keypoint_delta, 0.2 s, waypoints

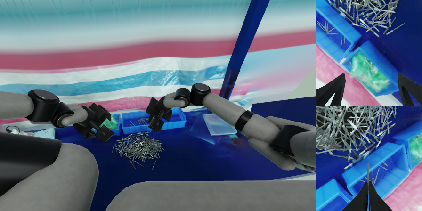R -37 523 423, -54 84 2, -82 -53 23, 1. L -216 486 364, 19 93 33, -63 37 -69, 69. Base. Camera 618, 0 71 70, 100 0 0

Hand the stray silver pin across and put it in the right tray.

R510494513520509503527517504 L494497519494503482483507504 B500500500
